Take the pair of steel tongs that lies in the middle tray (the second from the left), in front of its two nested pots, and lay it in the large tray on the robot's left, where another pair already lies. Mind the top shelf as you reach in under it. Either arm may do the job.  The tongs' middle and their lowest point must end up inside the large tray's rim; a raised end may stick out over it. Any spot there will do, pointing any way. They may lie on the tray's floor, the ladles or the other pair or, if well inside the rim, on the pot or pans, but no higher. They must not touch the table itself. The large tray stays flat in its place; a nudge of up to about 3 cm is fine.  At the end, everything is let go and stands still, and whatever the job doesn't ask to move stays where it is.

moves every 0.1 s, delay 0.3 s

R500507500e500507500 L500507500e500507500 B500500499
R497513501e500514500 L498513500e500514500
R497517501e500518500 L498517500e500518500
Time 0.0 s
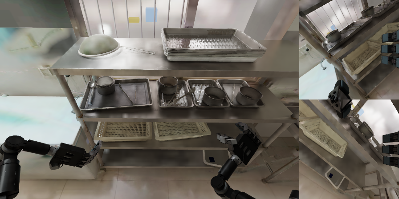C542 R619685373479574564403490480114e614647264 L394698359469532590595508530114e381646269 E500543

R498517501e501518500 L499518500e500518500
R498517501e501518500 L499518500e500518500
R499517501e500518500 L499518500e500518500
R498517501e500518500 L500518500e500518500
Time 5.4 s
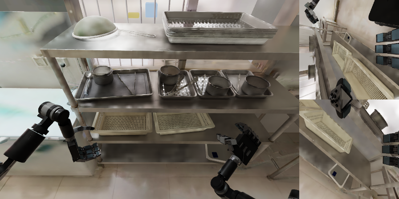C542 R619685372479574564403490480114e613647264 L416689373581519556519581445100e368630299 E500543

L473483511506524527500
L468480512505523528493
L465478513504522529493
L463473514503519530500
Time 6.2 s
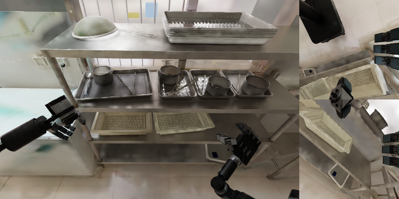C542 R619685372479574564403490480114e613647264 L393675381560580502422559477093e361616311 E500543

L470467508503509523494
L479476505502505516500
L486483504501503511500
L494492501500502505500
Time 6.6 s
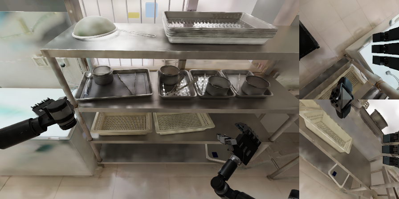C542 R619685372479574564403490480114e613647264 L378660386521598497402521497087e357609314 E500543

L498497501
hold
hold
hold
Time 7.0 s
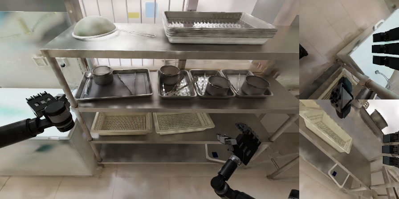C542 R619685372479574564403490480114e613647264 L373654387507600497400508502087e355607314 E500543

B502496494
B503491489
B505486484
B506483481
B507481479
B507481478
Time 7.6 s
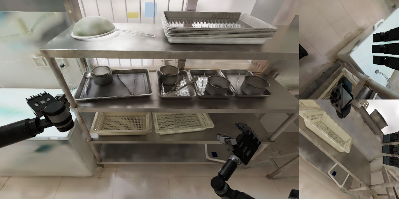C542 R619685372479574564403490480114e614647264 L373654387507600497400508502087e355607314 E500543

B507481477
B507481477
B507481477
B507481477
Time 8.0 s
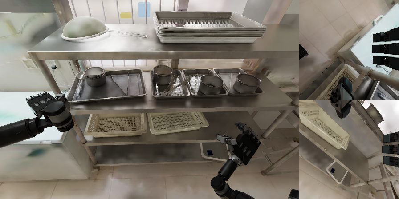C542 R619685372479574564403490480114e613647264 L373654387507600497400508502087e354607314 E500543

B507481478
B507481478
B507482478
B507482477
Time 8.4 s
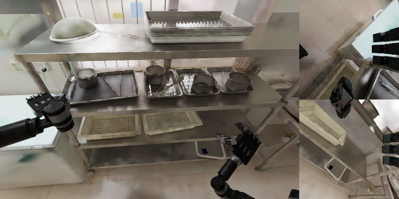C542 R619685372479574564403490480114e613647264 L373654387507600497400508502087e354607314 E500543

B507482477
B507482477
B507481477
B508481478
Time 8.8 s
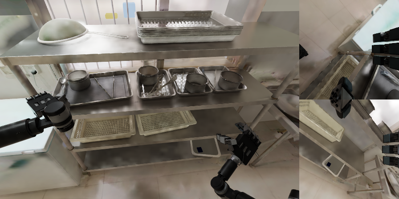C542 R619685372479574564403490480114e613647264 L373654387507600497400508502087e354607314 E500543

B508481478
B508481478
B507481477
B507482477
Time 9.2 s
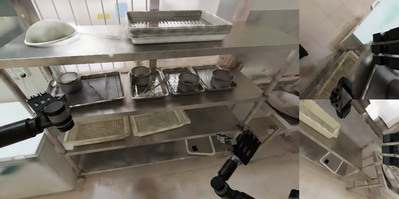C542 R619685372479574564403490480114e613647264 L373654387507600497400508502087e354607314 E500543

B507482477
B507482477
B507482478
B507481478
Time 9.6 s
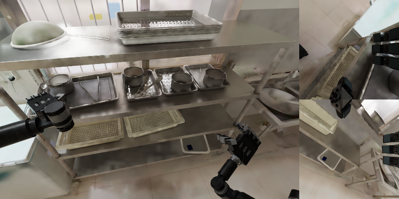C542 R619685372479574564403490480114e613647264 L373654387507600497400508502087e354607314 E500543

B507481478
B507481478
B507481477
B508482477
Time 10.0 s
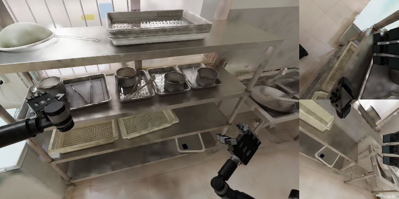C542 R619685372479574564403490480114e613647264 L373654387507600497400508502087e354607314 E500543

B508482477
B508482477
B507482478
B507481478
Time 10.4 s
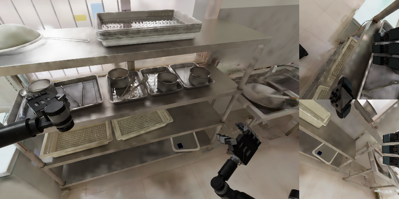C542 R619685372479574564403490480114e613647264 L373654387507600497400508502087e354607314 E500543

B507481478
B507481478
B507482477
B507482477
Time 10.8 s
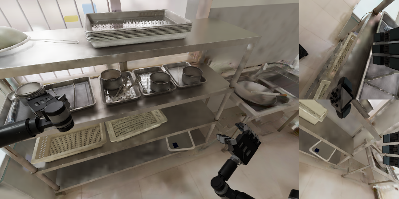C542 R619685372479574564403490480114e613647264 L373654387507600497400508502087e354607314 E500543

B507482477
B507482477
B507481477
B507481478
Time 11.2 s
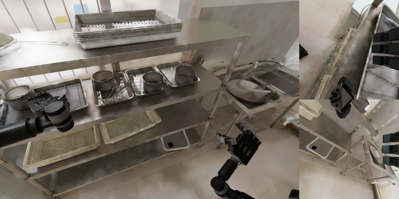C542 R619685372479574564403490480114e613647264 L373654387507600497400508502087e354607314 E500543

B507481478
B507481478
B507481477
B506481477
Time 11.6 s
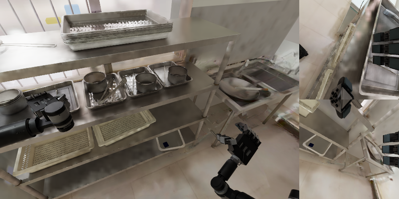C542 R619685372479574564403490480114e613647264 L373654387507600497400508502087e354607314 E500543

B506481477
B506481477
B506481478
B506481478
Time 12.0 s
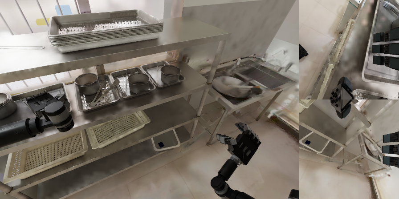C542 R619685372479574564403490480114e613647264 L373654387507600497400508502087e354607314 E500543

B506481478
B505481477
B505481477
B505481477
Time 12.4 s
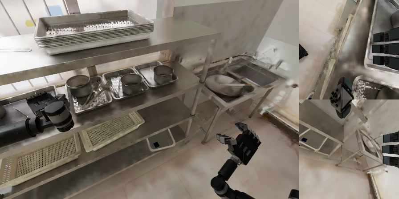C542 R619685372479574564403490480114e613647264 L373654387507600497400508502087e354607314 E500543

B506481477
B506481478
B506481478
B506481477
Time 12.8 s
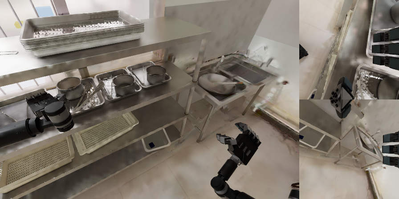C542 R619685372479574564403490480114e613647264 L373654387507600497400508502087e354607314 E500543

B504486483
B502490489
B501495493
hold
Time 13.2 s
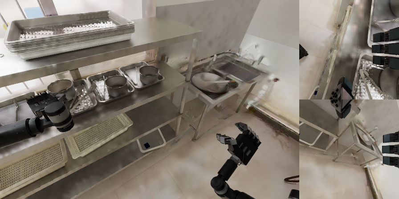C542 R619685372479574564403490480114e613647264 L373654387508600497400508502087e354607314 E500543

hold
hold
hold
hold
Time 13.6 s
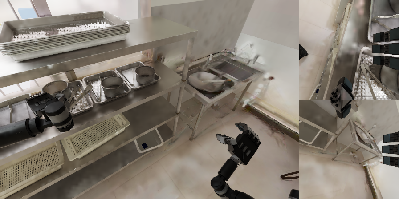C542 R619685372479574564403490480114e613647264 L373654387508600497400508502087e354607314 E501543

E744480
E744480
E702492
E631500
E560500
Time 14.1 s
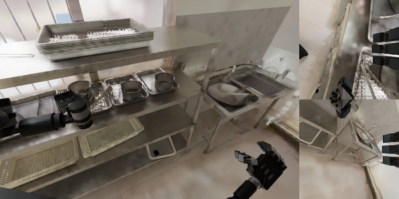C539 R651686336497574567401490507114e617647233 L418655416507600496404508528087e380608350 E514540

E514500
hold
hold
L504502506
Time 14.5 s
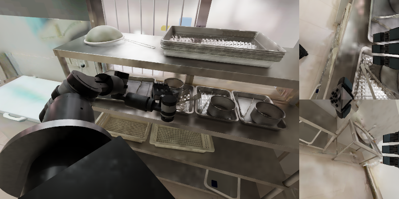C539 R681686238534574558421490560114e596648170 L529655432503600493436508576087e462608397 E549539

L508503513500502500500
L513504522501504500500
L517506529501504500500
L520507535500504500500
L522508537500505500500
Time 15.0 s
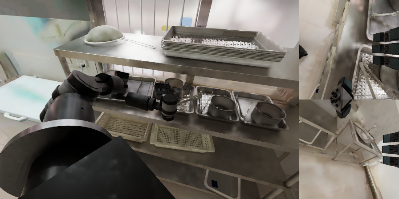C539 R681686237534574558421490560114e596648170 L532656435503600493437507578087e462607397 E549539

L522511537500504500500
L521513535500504500500
L517513526
L513514520
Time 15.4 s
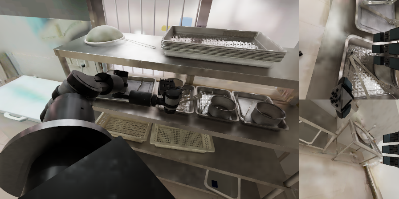C538 R681686237534574558421490560114e596648169 L540659450502600493442507581087e463607398 E549539

L509511513
L507508508
L503504505
hold
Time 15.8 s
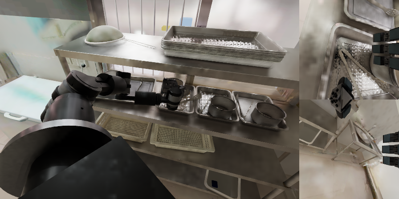C538 R681686237534574558421490560114e596648169 L546665461502600493445507583087e468608396 E549539

hold
hold
L501504501
L501508503
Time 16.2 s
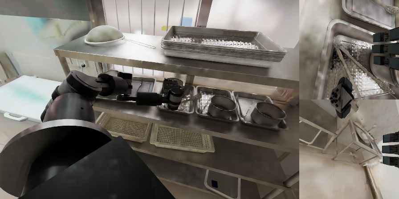C538 R681686237534574558421490560114e596648169 L548666462502600493445507583087e470609394 E549539

L502515505500501500494
L502519506500502500494
L501522504
L501523502
L501520500
